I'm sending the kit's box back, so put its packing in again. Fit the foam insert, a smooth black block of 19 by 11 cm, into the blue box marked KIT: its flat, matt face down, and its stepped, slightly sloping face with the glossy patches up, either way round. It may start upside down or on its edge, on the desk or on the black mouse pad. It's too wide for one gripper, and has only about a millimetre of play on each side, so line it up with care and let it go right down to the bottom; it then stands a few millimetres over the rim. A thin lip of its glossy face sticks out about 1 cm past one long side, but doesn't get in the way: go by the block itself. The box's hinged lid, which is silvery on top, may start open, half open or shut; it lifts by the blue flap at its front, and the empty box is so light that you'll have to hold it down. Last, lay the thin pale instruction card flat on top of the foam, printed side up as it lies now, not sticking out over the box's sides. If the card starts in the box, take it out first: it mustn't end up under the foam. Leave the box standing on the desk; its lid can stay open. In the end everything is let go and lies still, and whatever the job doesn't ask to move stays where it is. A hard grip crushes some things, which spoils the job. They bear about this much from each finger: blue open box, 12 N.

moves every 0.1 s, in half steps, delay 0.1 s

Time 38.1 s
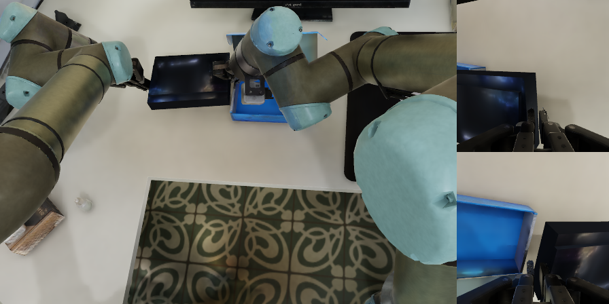C565 R473700389464587533407465490009 L421702390549587506413549507008

R530494494500502502500 L535492497
R530494492 L537494499
R525494495 L531494498
R524494494 L531494498
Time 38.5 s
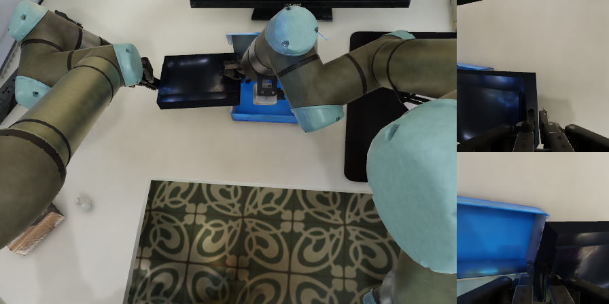C565 R479699388464587533407465491009 L427702390550587505413549508008

R526496493 L533496496500502500500
R530498492 L537496497
R530498492 L537496497
R530498494500500500500 L537496497500502498500
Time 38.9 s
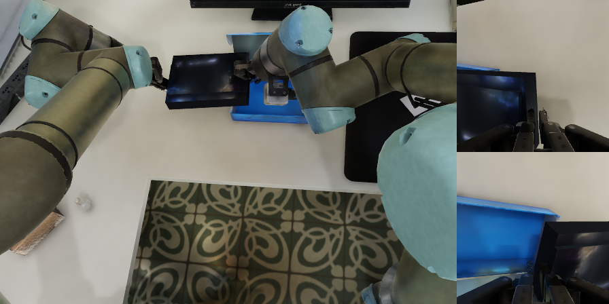C565 R484699387464587533407465491009 L433701389550587505413549508008

R530498492 L537496497
R530498492 L537496497
R526498493498500500500 L533496498
R526498493 L533496498
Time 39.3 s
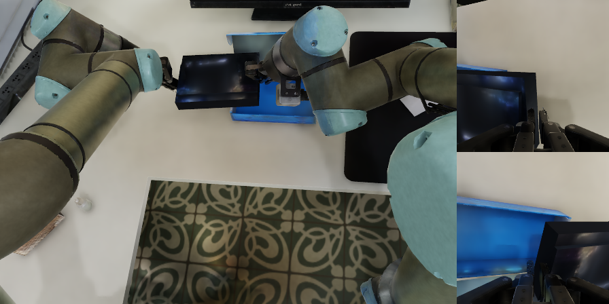C565 R490699386465587533407465492009 L438702389550587505414549509008

R528500493 L533498498500502500500
R530500492500502502500 L537498497
R530500492 L537498497
R530498492 L537498497498502498500
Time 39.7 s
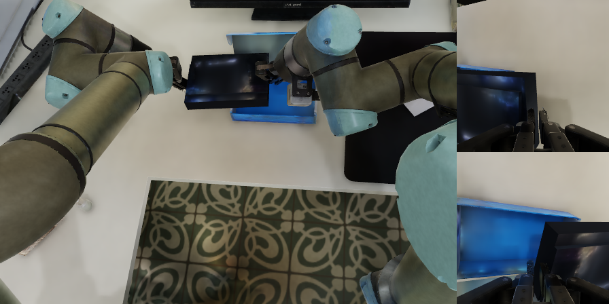C565 R496699385465588533406466493009 L444702388550587504413549509008

R530498494 L537496497
R530498494 L537496497
R526500493 L533498496
R526498493 L533498496
